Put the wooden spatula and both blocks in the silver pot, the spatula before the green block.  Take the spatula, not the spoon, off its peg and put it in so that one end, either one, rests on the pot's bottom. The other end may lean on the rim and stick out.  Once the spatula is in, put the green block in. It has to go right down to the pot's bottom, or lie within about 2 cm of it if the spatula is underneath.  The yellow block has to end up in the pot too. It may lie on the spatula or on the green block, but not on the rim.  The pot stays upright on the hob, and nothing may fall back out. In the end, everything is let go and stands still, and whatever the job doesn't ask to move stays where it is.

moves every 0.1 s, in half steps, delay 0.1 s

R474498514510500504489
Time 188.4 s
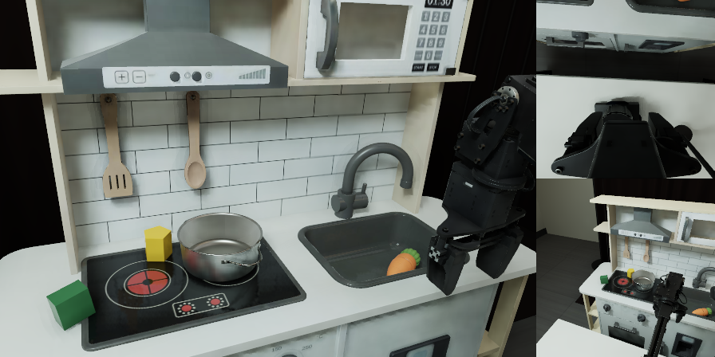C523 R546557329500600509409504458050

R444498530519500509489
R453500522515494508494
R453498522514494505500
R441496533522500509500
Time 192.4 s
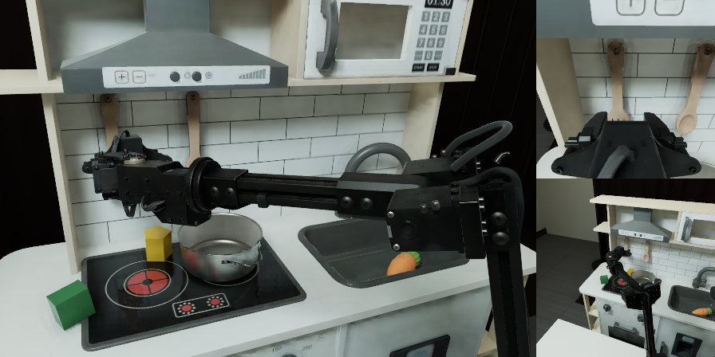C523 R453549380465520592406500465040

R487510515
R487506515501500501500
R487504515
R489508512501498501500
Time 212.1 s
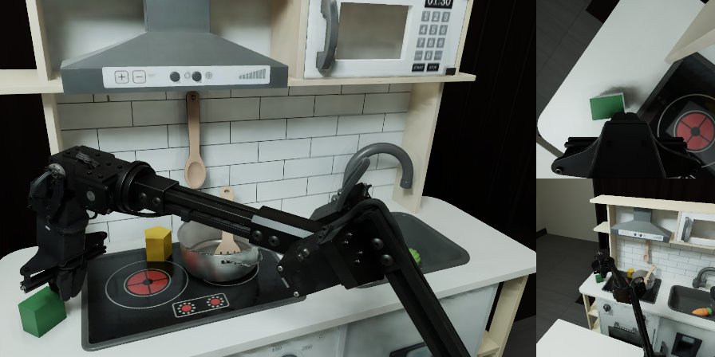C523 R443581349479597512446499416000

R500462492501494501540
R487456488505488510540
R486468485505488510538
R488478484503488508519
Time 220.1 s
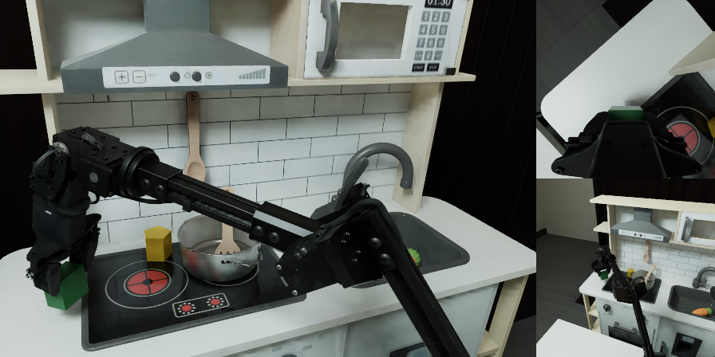C523 R443576350476597510466501406038

R552446550499496504490
R554456548500498503490
R558464552500498500490
R562468553499498499490
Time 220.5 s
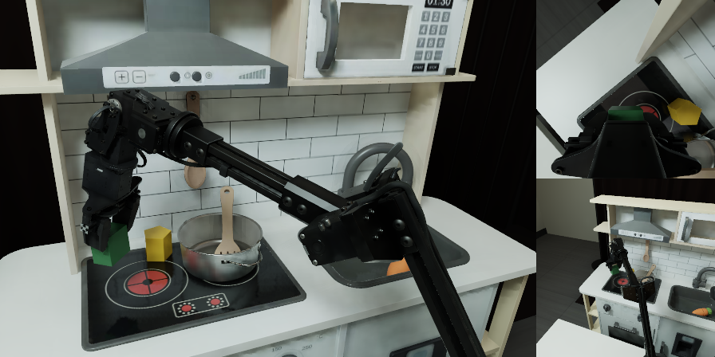C523 R455567361477597509470501405038

R562478553503498503490
R562482553509498505490
R561480552512498508490
R537482533509500508490
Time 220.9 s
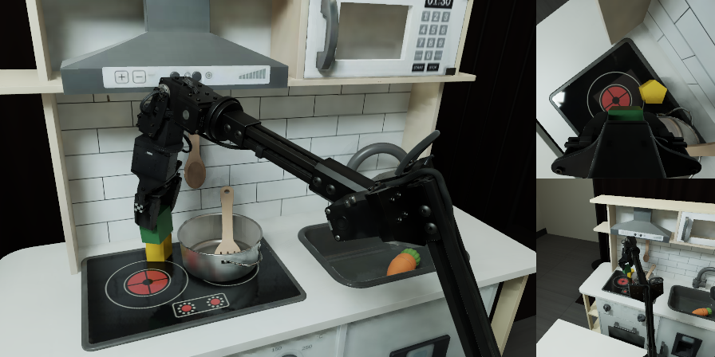C523 R466566371478597510475504403038

R539488535512502508490
R546496541518496510490
R549496541517498508490
R539512532509504505490
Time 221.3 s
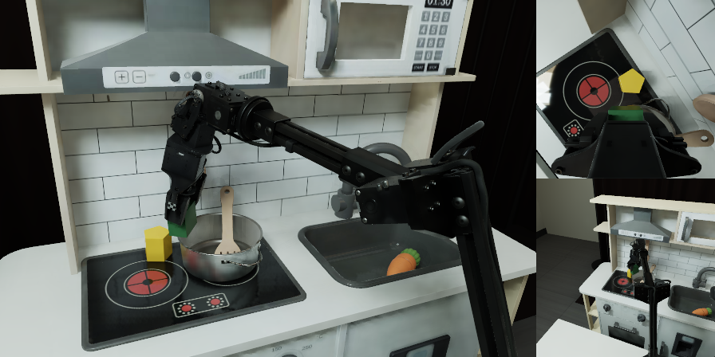C523 R474568378475595516477510403038

R522530517502502504490
R513526509
R507520504492502500490
R503520503484502497490
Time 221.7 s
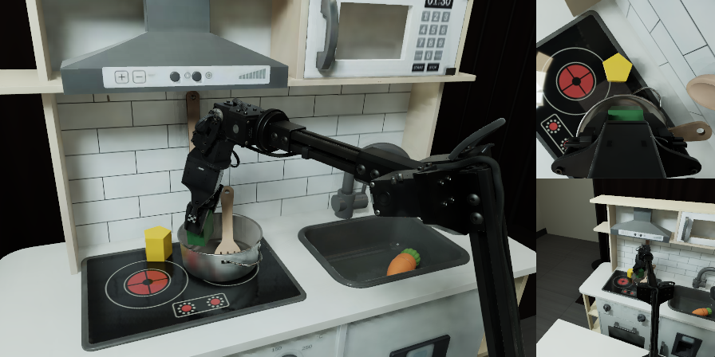C523 R478573381475595517477511403038

R503518503484500497490
R502518504486500498490
R503510503493502499490
R500506503
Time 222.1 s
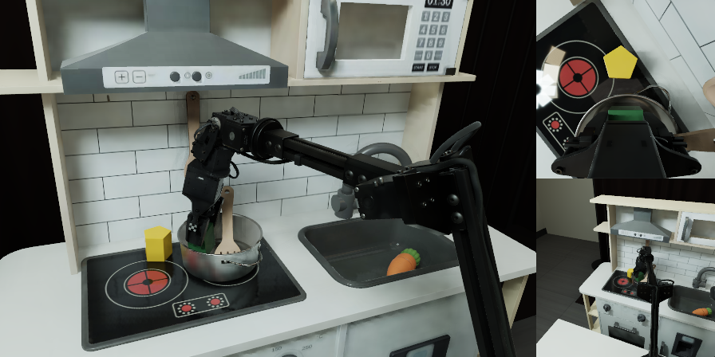C523 R478578381479597507477502403038

R500506503499500501490
R500506503
R500508503
R502504504
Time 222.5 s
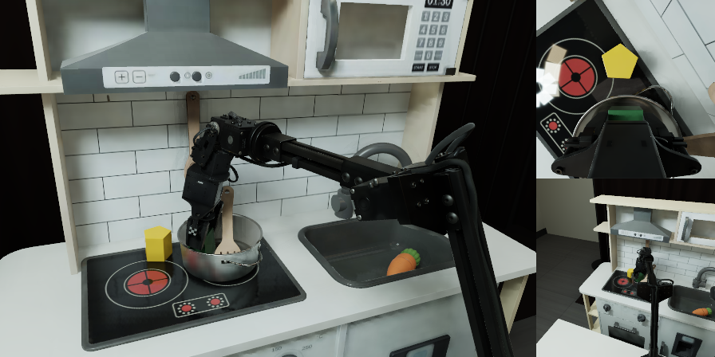C523 R478580381479598506477501403038

R502502504
R500498503
R499496504
R499494504
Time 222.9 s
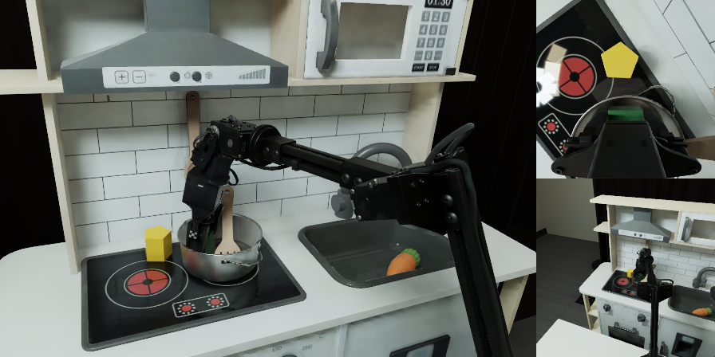C523 R478581381480598506477501403038

R502496504
R499494504
R499496504
R500494506
R500494503
R500496503
R499494504
R499494504
R499494504
R500496503
R500494503
R500496506
R500496506
R500494503
R500494503
R500496506
R500496506
R500494503
R500494503
R500496506
R499496504
R500496503499502504514
R500494503499502504506
R502494504
R499494504
R500494503
